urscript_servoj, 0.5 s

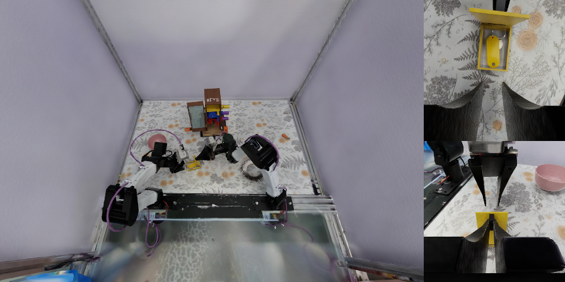R joints 41 124 52 72 -67 1, 229 98 89, -31 95 0, 95 31 -1, 8. L joints -8 64 26 -26 41 48, 197 191 42, 26 -68 -68, -92 -39 4, 29. Camera -173 -1 957, 51 2 -86, 1 -100 -2
servoj([0.7132, 2.1607, 0.9072, 1.2586, -1.1646, 0.0209]) # right
rq_move(232) # right
servoj([-0.1363, 1.1126, 0.4528, -0.4482, 0.7098, 0.8352]) # left
rq_move(172) # left

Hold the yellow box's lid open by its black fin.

rq_move(255) # right
servoj([-0.1194, 1.0813, 0.4964, -0.5208, 0.7599, 0.8832]) # left
rq_move(171) # left
